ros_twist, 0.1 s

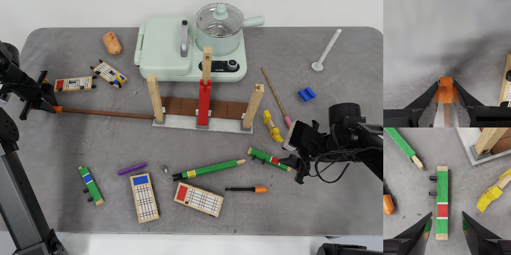R 278 -248 55, 24 44 -87, 90 -43 3, 39. L 442 442 25, -2 -26 -96, 100 -8 0, 15. Camera -2 -1 702, 49 1 -87, 1 -100 0

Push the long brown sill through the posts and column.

right_twist: {linear: {x: 0.005, y: 0.000, z: 0.000}, angular: {x: 0.00, y: 0.00, z: 0.00}}
right_gripper: {position: 0.040}
left_twist: {linear: {x: -0.002, y: -0.002, z: 0.003}, angular: {x: 0.00, y: 0.00, z: 0.00}}
left_gripper: {position: 0.000}
